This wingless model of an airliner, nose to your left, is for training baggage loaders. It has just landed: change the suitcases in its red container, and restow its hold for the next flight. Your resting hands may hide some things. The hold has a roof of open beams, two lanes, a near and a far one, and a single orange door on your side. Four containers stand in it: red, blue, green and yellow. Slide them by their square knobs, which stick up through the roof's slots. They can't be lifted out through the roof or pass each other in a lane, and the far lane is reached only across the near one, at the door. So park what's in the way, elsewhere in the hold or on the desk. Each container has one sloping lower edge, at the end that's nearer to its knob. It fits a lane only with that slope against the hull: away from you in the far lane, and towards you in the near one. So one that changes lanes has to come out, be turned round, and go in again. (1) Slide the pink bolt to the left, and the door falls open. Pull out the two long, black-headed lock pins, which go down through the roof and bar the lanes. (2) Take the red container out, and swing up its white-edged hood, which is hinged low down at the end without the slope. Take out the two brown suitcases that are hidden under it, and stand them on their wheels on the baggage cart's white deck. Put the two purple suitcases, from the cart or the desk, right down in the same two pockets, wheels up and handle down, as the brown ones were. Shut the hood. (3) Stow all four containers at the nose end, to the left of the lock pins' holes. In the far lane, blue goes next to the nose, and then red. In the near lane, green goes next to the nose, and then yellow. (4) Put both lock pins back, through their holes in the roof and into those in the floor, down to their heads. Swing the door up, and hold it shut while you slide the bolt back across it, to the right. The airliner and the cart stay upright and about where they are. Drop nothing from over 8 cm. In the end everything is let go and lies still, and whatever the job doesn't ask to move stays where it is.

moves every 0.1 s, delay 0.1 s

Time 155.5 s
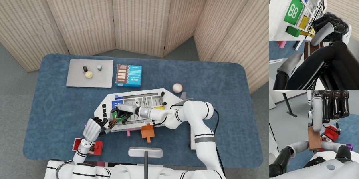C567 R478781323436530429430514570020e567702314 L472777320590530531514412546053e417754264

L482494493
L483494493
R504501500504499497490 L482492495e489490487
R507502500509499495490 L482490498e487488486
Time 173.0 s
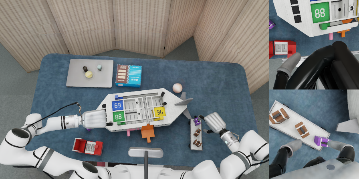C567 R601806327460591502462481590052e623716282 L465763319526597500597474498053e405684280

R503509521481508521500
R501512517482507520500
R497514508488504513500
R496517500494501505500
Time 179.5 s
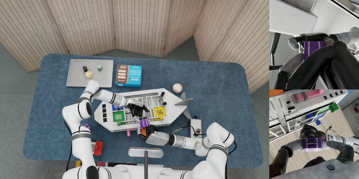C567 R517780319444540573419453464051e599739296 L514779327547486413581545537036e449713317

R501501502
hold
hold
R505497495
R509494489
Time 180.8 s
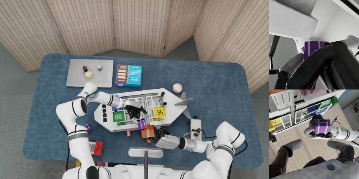C567 R528773314444540573419453464052e607731295 L510778325550495414578546543036e443702316

L440494491515489511490
L437496489515489512490
L436499487516489512490
L436500486516489512490
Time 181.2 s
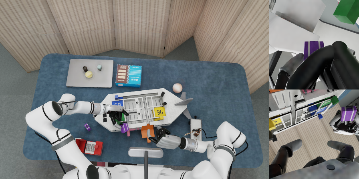C567 R529772314444540573419453464052e608731295 L485776319559523422565544562036e426682303

L438502483517487513490
L439505481519487514490
L443511477520484515490
L447515474522482516490
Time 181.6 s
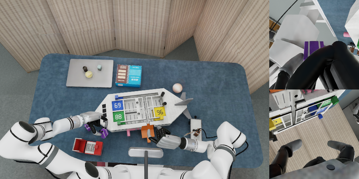C567 R529772314444540573419453464052e608731295 L460779312560555442548533581036e411673281

L459525472523480516490
L466534472525479517490
L478551475525479517490e464594446
L483564478523479516490e477621438
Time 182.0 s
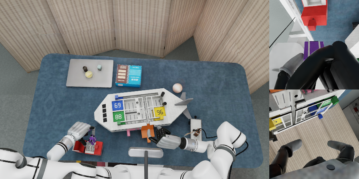C567 R529772314444540573419453464052e608731295 L446789303553581475529510595036e401684262

L491561484514484510490e494603453
L502547492505491501490e506567476
L502530502503498500490
L501523502
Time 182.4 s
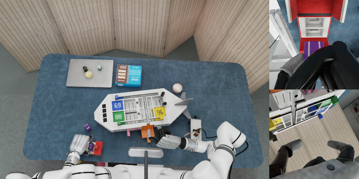C567 R529772314444540573419453464052e608731295 L443810298546589498513496599036e396717248

L500511501
L500502501
hold
hold
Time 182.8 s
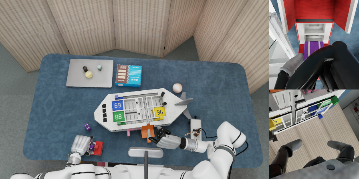C567 R529772314444540573419453464052e608731295 L443814298546589498513495599036e397722248

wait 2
L499500501499499500490
L499500501497498499490
L498503501498498499490
L499506501
L500508500
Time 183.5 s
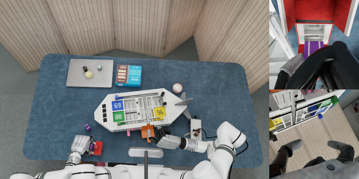C567 R529772314444540573419453464052e608731295 L443815298547588498511497599036e397722248

L500508500
L500508500
L501507500
L501507500
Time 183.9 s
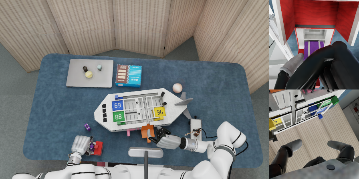C567 R529772314444540573419453464052e608731295 L442818298547588498511497599036e398724248

L501507500
L500508500
L500508501
L501506501
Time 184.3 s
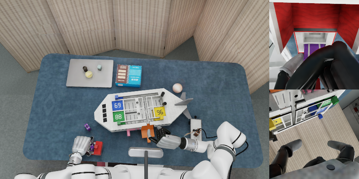C567 R529772314444540573419453464052e608731295 L442821298547588498510497599036e398727248

L501503500
L500500500
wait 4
L500500500500500500527
L500500500500500500527
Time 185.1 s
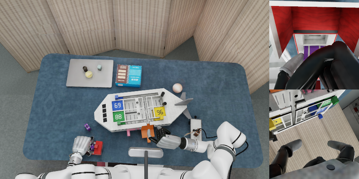C567 R529772314444540573419453464053e608731295 L443822299547588498510497599037e399727248

L500500500500500500518
L500500500500500500506
hold
hold
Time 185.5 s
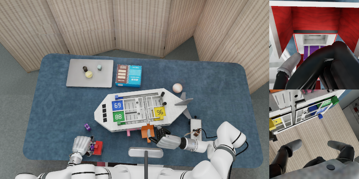C567 R529772314444540573419453464053e608731295 L443822299547588498510497599052e399727248

hold
R503499501496500498500 L500486500
R506499501492500496500 L500471500
R518496503485501492500 L492470518504514503490
R529494505478500489500 L484476534507527506490
R540491508475500487500 L477486550510533509500
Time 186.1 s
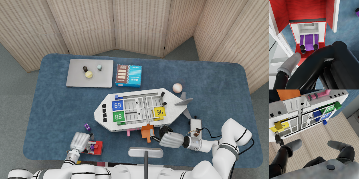C567 R534772313448557563416453473053e610720296 L441812303546589495523494597051e396718254

R545490509474501486500 L477496555510533509500
R548489510474501486500 L481506551509532509500
R547489510474500486500 L487512544508530507500
R542490510477500486500 L496518524506521505500
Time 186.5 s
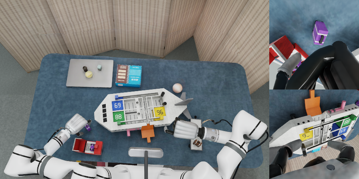C567 R553769314460587530408460493053e611697297 L432811325533594489563487577049e398715273

R536491509479500487500 L504520508504512503500
R522494506485499491500 L506514497500505500500
R510496505492499494500 L503504499
R503499501495500497500
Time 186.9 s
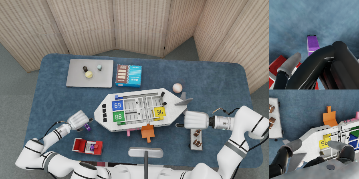C567 R566766316473596502404473502053e607685297 L432817330528595489574486565049e402724279

hold
L501500499
L501500499
L501501499
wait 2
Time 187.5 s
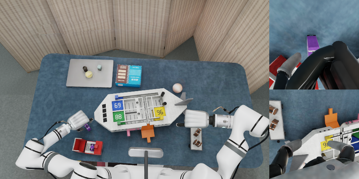C567 R566766316475597500403475503053e606684298 L433817329528595488574486565049e403724279

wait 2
L501506499
L502512498500501500500
L503515497
L504515498499502500500
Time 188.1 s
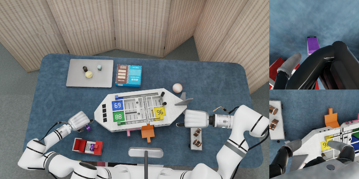C567 R566766316475597500403475503053e606684298 L433820329528595488575486565049e404727279

L503509499499501500460
L502503500500500500460
L500500500500500500485
L500500501500500499485
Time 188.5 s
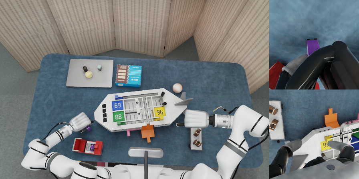C567 R566766316475597500403475503053e606684298 L434823328527595487576487564020e405730279

L500500501500500499485
R498500501496501501500 L501483500
R495501501492503503500 L500466499
R481503504486506505500 L500448503503500498490
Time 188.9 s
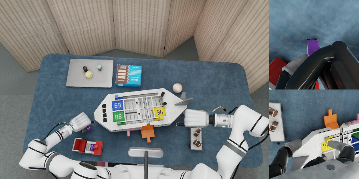C567 R566766316474596496404474506053e606684298 L435819328529595487576486563020e404726279

R469505506480509507500 L504440503505500496490
R456506509477511509500 L516438502508500494490
R450508510474512509500 L526441501509501492490
R445509510473511509500 L538449499510501489490
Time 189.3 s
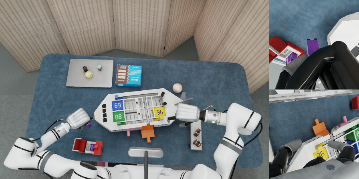C567 R552768319460587471410468530053e601689303 L440795327535593494575476561020e399708278

R443509510474511509500 L544456498511501489490
R441510508474512510500 L552465496511501487490
R441510508473512510500 L555471497512501486490
R442510506472512509500 L560480495512501485490
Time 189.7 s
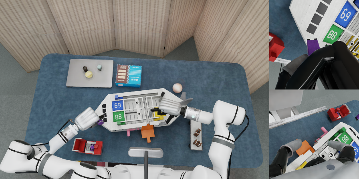C567 R531771323443567452421471554053e593695309 L457780325548588506572457555020e398704275

R442510505473512509500e481521507 L563485495513501485490
R449510500475511509500e486522505 L561494495513502484490
R456508497476510508500 L558499495513502484490
R470507493485506505500 L541506497510501487490
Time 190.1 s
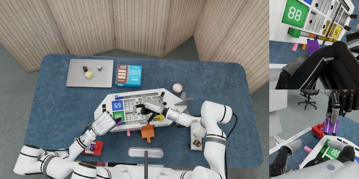C567 R506774326424532444438488577053e585704312 L484774322567571521560431542020e401726274

R480505490495502502500 L525508498508501489490
R491502493 L510505500505500494490
R496500497 L503500500
hold
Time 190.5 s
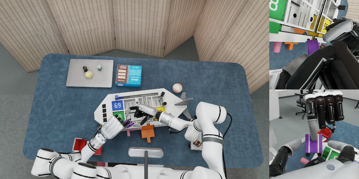C567 R500776324421524444441494580053e582708313 L494777320575560526551421534020e409742274

hold
hold
R494501496
R490502493499499501500
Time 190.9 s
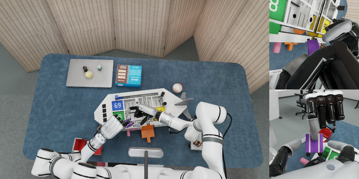C567 R499776324421524444441493581053e581708313 L493777321575560526551421534020e409742274

R487502490
R487503491499498500500
R492502494499499500460
R498501498499500500460
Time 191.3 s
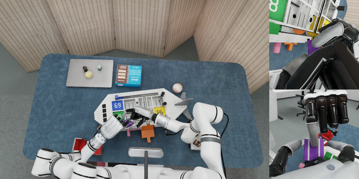C567 R495777321422523442440494579045e579710314 L493777321576560527551421534020e409742274

R500500500499500500468
R500500500500500500468
R500500500500500500468
hold
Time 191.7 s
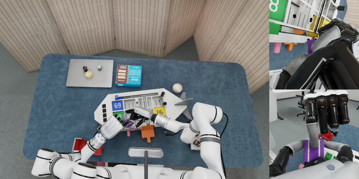C567 R494777321422523442440494579037e579710314 L493777321576560526551421534020e409742274

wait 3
L501500500500500501529
L501500500500500501529
L500500500500501500519
L499501500500500500506
hold
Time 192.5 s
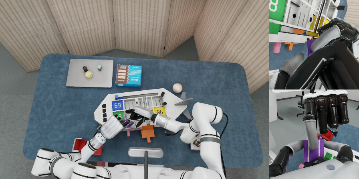C567 R494777321422523442440494580037e579710314 L493777321575560526551421534038e409742274

hold
hold
L494496498
L488491495
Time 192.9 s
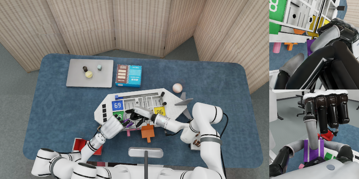C567 R494777321422523442440494579037e579710314 L493776321575560527551421534039e409741273

L485489494
L485489494
R500500500505498501490 L491485496497501501500
R500500499510497501490 L497481498494501502500
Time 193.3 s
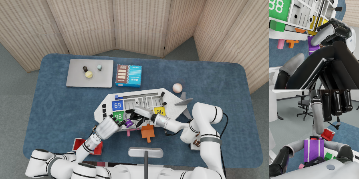C567 R494777321422523442440494579037e579710314 L488772319575560527551421534039e405737272

R501502499518494502490 L500471503486502505500
R501502499525492503490 L500463506478503507500
R502503498530490504490 L499465510474503509518
R502503496531489505490 L499472513472503511518
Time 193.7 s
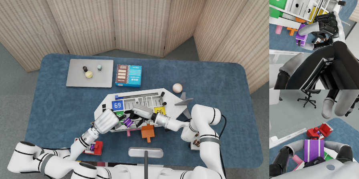C567 R495778321427540445432469567037e579715313 L488758320572569507557435550043e400710276

R502504496531489504490 L500480514471504512510
R501503496531489504490 L501485515472504512500
R501503497531489504490 L500492516474504513500
R502503496532489504490 L500495517474504513500
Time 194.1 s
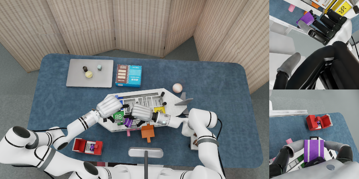C567 R495780321433562458426442533037e577723312 L490750325560574469568473568053e411673280

R502503496532489504490 L500502517475505513500
R501503496531489505490 L500507517475506513500
R501503496529490504490 L500516515473507514500
R501503496528490503490 L501521513471508514500
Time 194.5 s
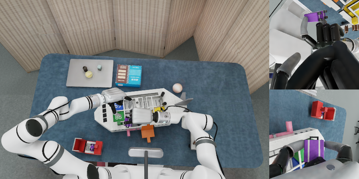C567 R496781321435574482426433491037e575728310 L491750332549562439572511569053e425664287

R501502497520492502490 L502532509470509513500
R500501497513495502490 L502541504472509512500
R500501498507498501490 L503548497474507509500
L503551494478506507500
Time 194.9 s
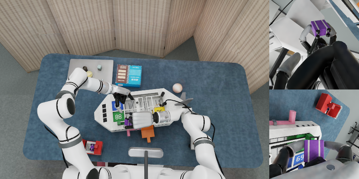C567 R496782320435576496429438467037e573730309 L492763337534539414571549551053e443674307

L503536487487503504500
L503519483495502502500
L502505493
hold
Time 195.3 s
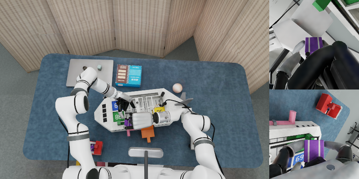C567 R496782320435576497429438466037e573730309 L494775333529526408569561539053e450688315

hold
hold
L502501495
L504503490
L505503487499501501500
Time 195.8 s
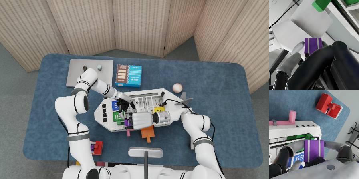C567 R496782320435576497429438466037e573730309 L494776332529527408569561539053e450687315

L505503488
L503501493500501501460
L501500499500500500460
L500500501501499500469
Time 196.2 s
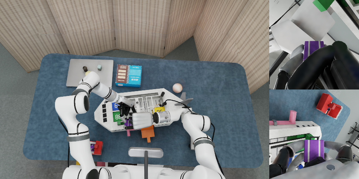C567 R496782320435576497429438466037e573730309 L495777327527526407569562537036e451684314

L500500501500499500469
L500500502500500500469
L501500501
L501500500
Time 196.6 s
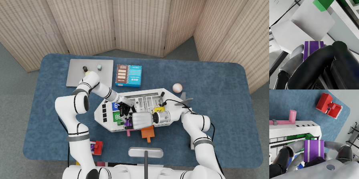C567 R496782320435576497429438466037e573730309 L495777327527526407569562538036e451684314

hold
hold
hold
R500500500500500500527
R500500500500500500527
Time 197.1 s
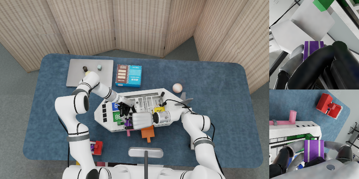C567 R496782320435576497429438466037e573730309 L495777327527526407569562538036e451684314

R500500500500500500517
R500500500500500500505 L500499498
hold
hold
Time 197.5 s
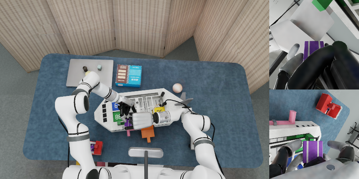C567 R496781320435576497430438466052e573730310 L496777327528527408569562538036e451684314

hold
R505494501
R510488501
R513485503
R514486502
